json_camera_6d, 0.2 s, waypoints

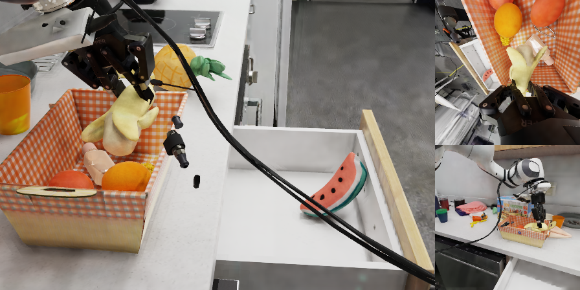R -114 -68 745, 39 68 62, -88 9 46, 32. Camera 607, 0 -87 -49
{"arm": {"position": [-0.114, -0.068, 0.745], "rotation": [-0.261, 0.729, -0.633, -0.882, 0.087, 0.463], "gripper": 0.032}}

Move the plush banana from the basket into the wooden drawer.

{"arm": {"position": [-0.089, -0.110, 0.710], "rotation": [-0.394, 0.662, -0.637, -0.912, -0.198, 0.358], "gripper": 0.000}}
